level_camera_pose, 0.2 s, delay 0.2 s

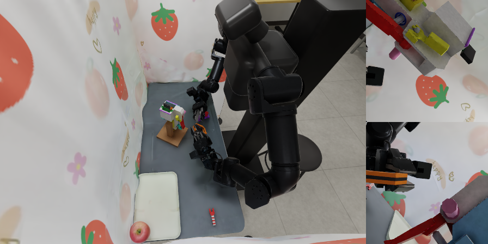R 93 828 583, -13 -11 -98, -79 61 4, 28. L 65 785 497, -39 -20 90, 71 -69 15, 16. Camera 956, 0 83 56, 100 0 0
R523707396487489402421561504028 L516696374461480590571431515016

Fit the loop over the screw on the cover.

R522706392491487401421561499028 L515696372468476592576435509000
